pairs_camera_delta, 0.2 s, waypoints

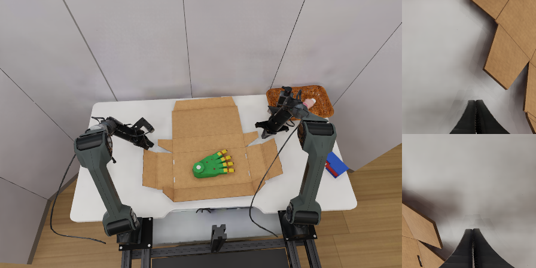R 298 8 1157, -32 56 77, 94 11 31, 0. L -235 48 1149, 58 37 72, 58 43 -69, 0. Camera 1051, -2 -48 -88

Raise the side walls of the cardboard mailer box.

R: position x=-27 y=-5 z=+2 rotation rx=+1.7 ry=+0.5 rz=+0.0 | L: position x=+23 y=-5 z=+5 rotation rx=+1.1 ry=-0.5 rz=+0.0
